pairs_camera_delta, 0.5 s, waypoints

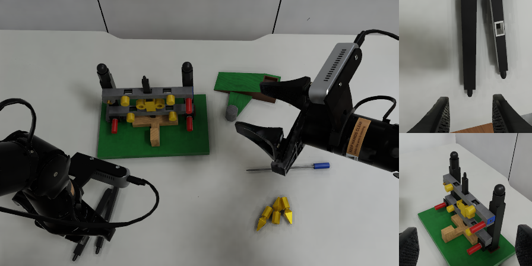R 83 -37 544, -83 -30 48, 50 -77 39, 69. L -211 165 627, -6 59 80, 94 31 -16, 29. Camera 700, 0 -47 -89

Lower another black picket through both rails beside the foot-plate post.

R: rotation rx=-0.1 ry=+0.0 rz=-0.1 grip=+1 | L: position x=-4 y=+34 z=+41 rotation rx=-0.3 ry=-0.1 rz=+0.4 grip=+1
